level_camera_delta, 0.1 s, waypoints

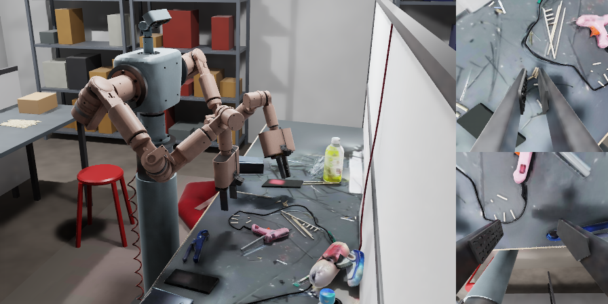R 4 740 1519, 6 100 4, -34 6 -94, 81. L 232 740 1760, 24 87 -43, -82 -6 -56, 15. Camera 861, 0 34 94, 100 0 0

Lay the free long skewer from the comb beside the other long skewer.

R476497427500502499501 L499508412491516491499
